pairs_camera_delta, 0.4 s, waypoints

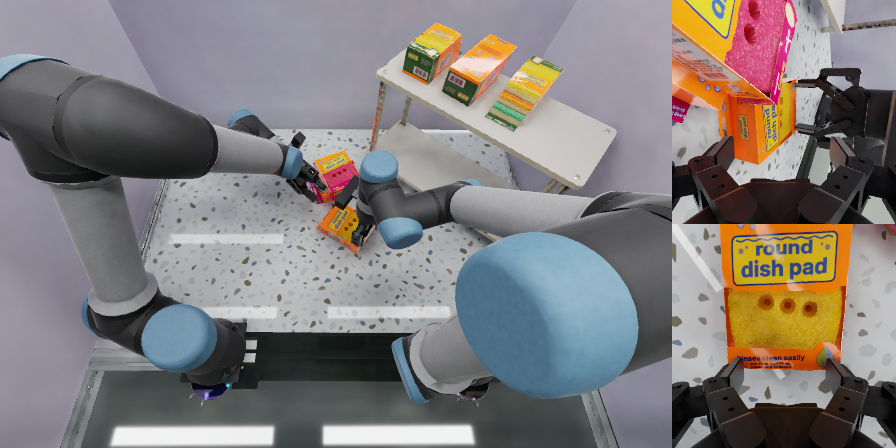R 86 23 897, 0 48 88, 55 -73 40, 72. L -47 -83 904, 73 67 14, 36 -20 -91, 85. Camera 852, 0 -48 -88

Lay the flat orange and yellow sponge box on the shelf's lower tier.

R: position x=-1 y=+4 z=+5 rotation rx=-0.2 ry=+0.2 rz=+0.2 grip=+1 | L: position x=+0 y=+0 z=+0 rotation rx=-0.1 ry=+0.1 rz=+0.0
